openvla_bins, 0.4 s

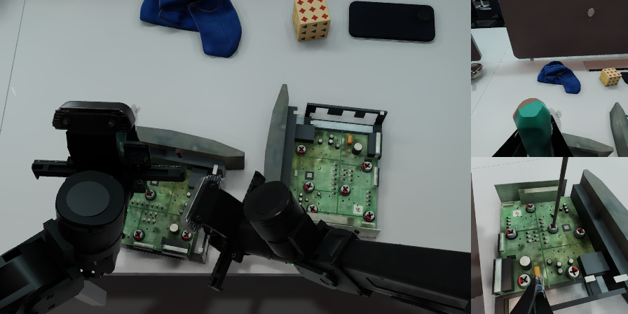R -53 95 809, -76 -9 65, 38 -86 33, 0. L -137 -42 661, 5 -78 62, 100 4 -3, 19. Camera 847, -2 -38 -93

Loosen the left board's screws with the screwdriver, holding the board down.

128 128 128 128 128 128 0 126 126 121 128 117 101 0
